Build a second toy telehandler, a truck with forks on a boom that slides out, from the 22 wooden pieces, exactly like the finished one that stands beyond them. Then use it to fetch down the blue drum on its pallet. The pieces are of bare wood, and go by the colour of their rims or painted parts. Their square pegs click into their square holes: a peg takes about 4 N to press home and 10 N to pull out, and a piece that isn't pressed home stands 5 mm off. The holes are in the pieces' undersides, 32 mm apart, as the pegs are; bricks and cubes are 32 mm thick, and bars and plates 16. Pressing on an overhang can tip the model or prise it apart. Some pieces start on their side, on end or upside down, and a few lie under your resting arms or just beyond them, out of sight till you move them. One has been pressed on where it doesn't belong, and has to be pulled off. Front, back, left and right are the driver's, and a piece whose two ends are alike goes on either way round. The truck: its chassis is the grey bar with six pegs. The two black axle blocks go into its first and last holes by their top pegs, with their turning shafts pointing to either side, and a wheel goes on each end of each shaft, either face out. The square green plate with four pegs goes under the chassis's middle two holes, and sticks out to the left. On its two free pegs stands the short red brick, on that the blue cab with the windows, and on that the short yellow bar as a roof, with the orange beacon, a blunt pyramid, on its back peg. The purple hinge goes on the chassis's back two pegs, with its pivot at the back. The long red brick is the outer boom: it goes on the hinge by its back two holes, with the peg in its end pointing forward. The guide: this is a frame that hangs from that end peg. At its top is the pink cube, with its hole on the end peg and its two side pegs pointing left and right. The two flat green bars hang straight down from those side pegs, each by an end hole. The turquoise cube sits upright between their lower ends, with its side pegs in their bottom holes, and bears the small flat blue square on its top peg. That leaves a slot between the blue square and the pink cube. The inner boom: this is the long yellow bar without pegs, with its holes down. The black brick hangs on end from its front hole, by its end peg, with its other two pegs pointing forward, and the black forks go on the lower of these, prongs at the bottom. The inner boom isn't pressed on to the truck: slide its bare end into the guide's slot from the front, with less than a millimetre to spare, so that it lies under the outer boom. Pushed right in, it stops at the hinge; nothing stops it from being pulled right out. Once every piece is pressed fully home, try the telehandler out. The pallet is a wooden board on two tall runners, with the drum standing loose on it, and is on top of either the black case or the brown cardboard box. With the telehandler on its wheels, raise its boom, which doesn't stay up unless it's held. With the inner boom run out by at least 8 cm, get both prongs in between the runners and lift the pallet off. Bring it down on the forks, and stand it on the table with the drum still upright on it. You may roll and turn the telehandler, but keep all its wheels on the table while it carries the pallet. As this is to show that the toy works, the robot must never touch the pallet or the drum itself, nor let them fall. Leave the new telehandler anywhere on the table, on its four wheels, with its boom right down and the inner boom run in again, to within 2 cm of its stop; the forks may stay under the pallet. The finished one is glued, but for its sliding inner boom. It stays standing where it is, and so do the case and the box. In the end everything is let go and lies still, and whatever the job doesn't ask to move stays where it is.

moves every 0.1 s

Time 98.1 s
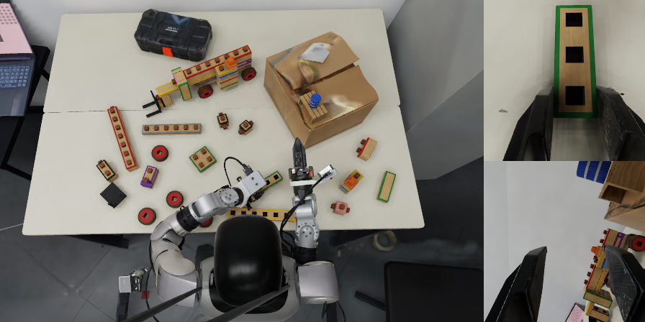C571 R530713339491475596523594527045e532740248 L507760319560570538554501416031e443729278

L500503499
L500502499
L499502499
L500502498
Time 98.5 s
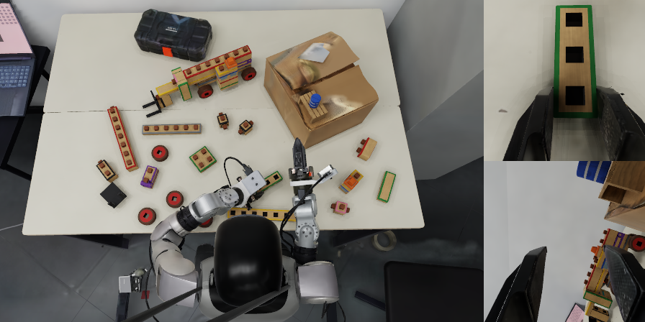C571 R530713339491475596523594527045e532740248 L507760319560570538554501416031e443729278

L500501499
L500500499
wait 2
L500500499500500500516
L500500500500500500516
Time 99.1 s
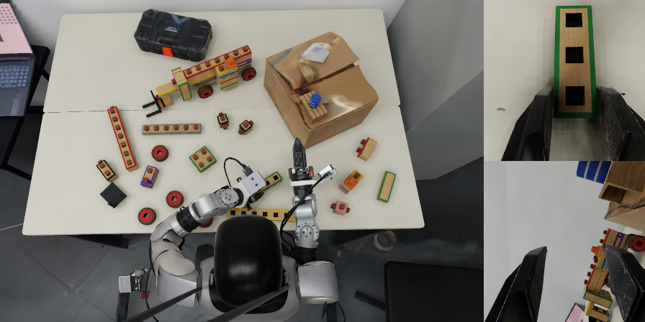C571 R530713339491475596523594527045e532740248 L506760319560571538554500416038e443729277

L500500500500500500513
hold
hold
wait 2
R502503497498495494500 L494493497
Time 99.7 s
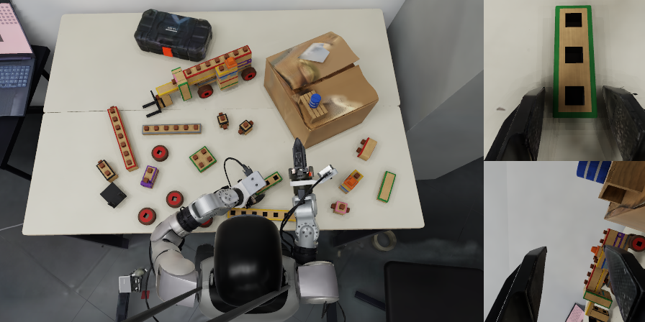C571 R530713339491475596524593527045e534740248 L506760319559571538554501416045e443729277

R505506494496491488500 L488486493
R506508491494487484500 L488474492502499496500
R508509490494487485500 L491468492504498493500
R508508490494487485500 L496476495503498494500
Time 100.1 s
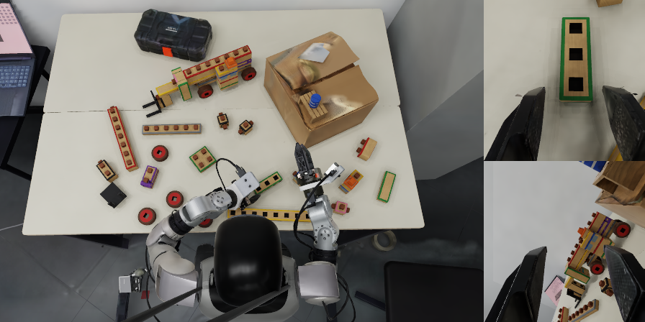C571 R531716336472485595539588526045e546738247 L503752317561567542555502417045e440729275

R509507490494487485500 L498488497501499497500
R510507491493487485500 L500498499
R511508491493488485500 L501500498e495495502
R512507491493488485500 L501501498e494495503
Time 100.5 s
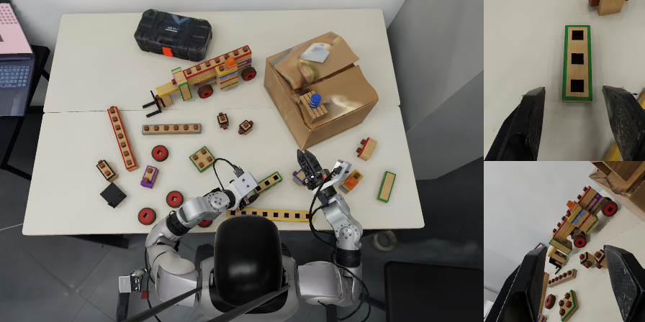C571 R533719333455500589553580527045e560732247 L502750317562565543556502417045e440729275

R513506490494488485500 L501501498
R514505491494488485500 L501501499
R514505491494489485500
R514504491494489485500e519479507
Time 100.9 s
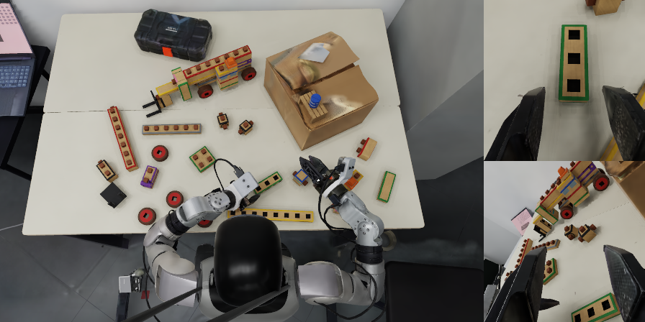C571 R536722329442518580565570531045e570723249 L502750316562566542556501417045e439729276

R514502491495489485500e516479509
R515502492495489484510
R516503492495489483510
R516503493495490483506
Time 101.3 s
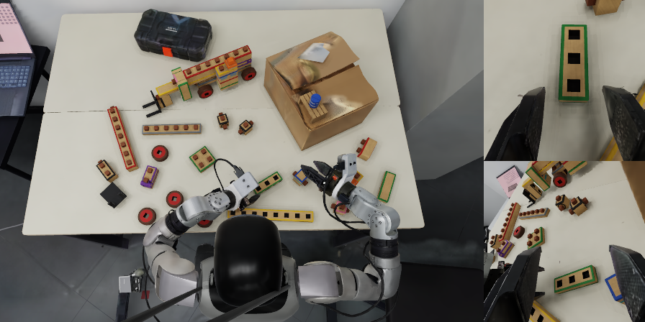C571 R538724326435536567572558538054e575715252 L502750316562566542556501417045e439728276

R516502493495490483500
R516502493495490483500 Le496495502
R516503493495490483500 Le495495503
R516504494495490483500
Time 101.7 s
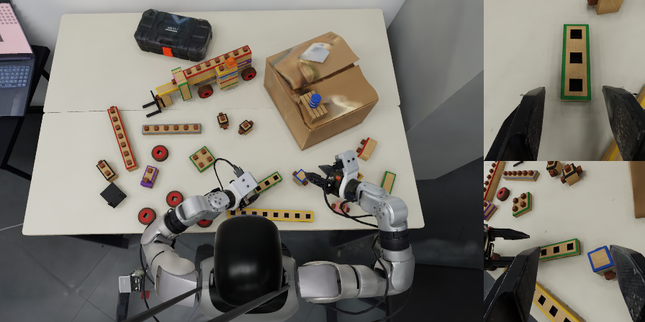C571 R541727322435555553576545547055e579705256 L502750317562566543556501417045e438727276

R516503494496489483500
R516504494496490483500
R516504494496490482500
R515503495496490482500
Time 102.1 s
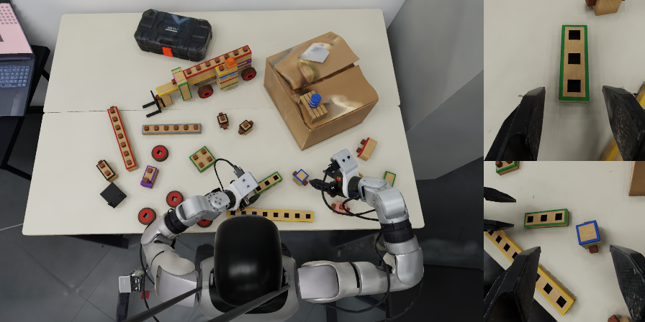C571 R545729318441571538576532556055e580696259 L502750316562566543556501417045e438727276

R515503495496489482500
R515505495496489483500
R516506494496489483500
R516507494496489482500
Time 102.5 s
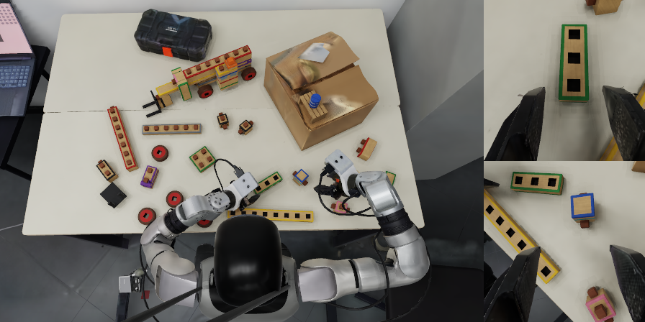C571 R547732315450583526572523566055e580689262 L502750316562566542556501417045e437727276

R517507494496489481500
R518509494495490481500
R520510493495490481500
R520511493495490481500
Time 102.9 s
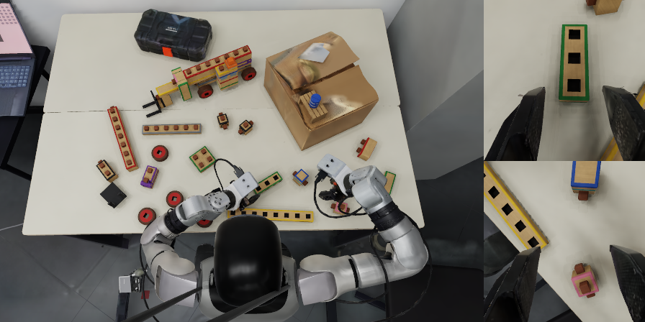C571 R551735312466593513563513576055e578687265 L502750316562566542556501417045e437727276

R519511493496490481500
R519510495497490480500
R519511495497490480500
R519511496497490481500
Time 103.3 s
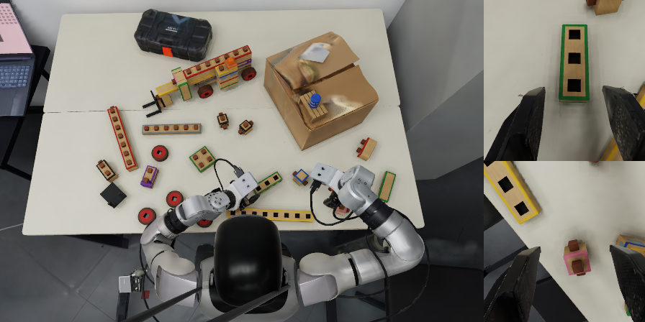C571 R556741308489599500550505586055e577687269 L502750316562566543556501417045e437727276

R520512495497490481500
R519512496497490482500
R517510498498491484500
R515508500499494487500
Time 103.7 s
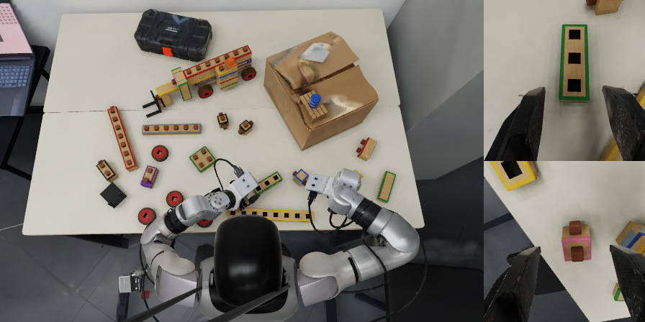C571 R560747304509599493537503593055e576689272 L502750316562566543556501417045e437727276

R513506501500496489500
R510503503501497492500
R509502504502497493500
R509502505502498493500
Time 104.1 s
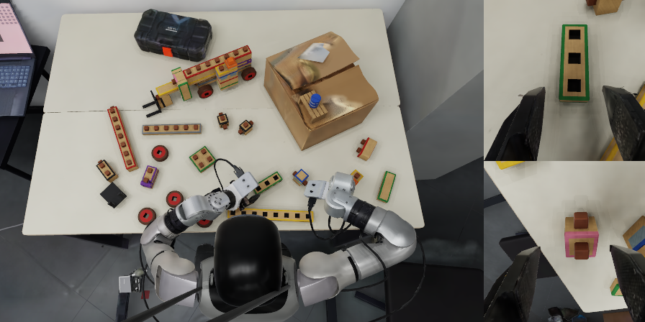C571 R562750302519598491531503595055e576690274 L502750316562566543556501417045e437727276

R508502506502498493500
R509501506503498493500
R507499506503500496500
R505497507504501498500
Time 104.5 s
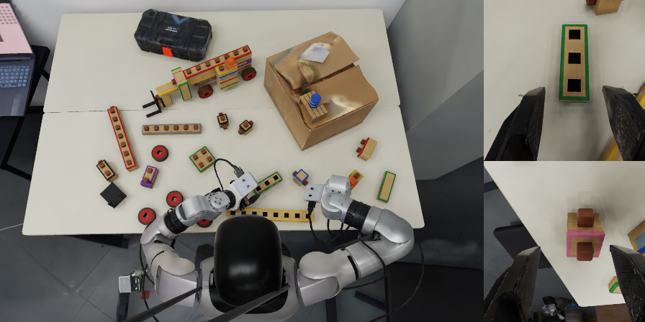C571 R563752301525596490527503596055e575690275 L502750316562566543556501417045e437727276

R503496509504502499500
R504495508504502499500
R504495508504502499500
R504495509504502499500
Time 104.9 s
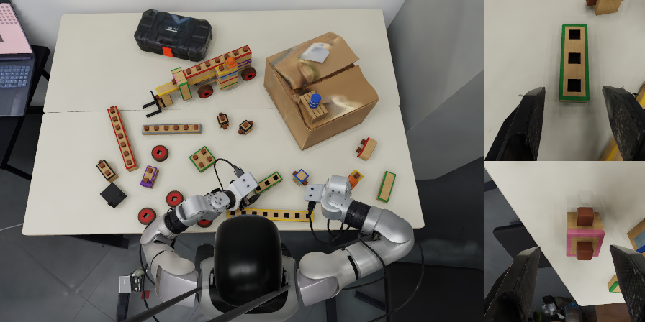C571 R564752302525596491527502596055e575690275 L502750316562566543556501417045e437727276

R503496508504502500500
R502497506
R501498503
R500500500
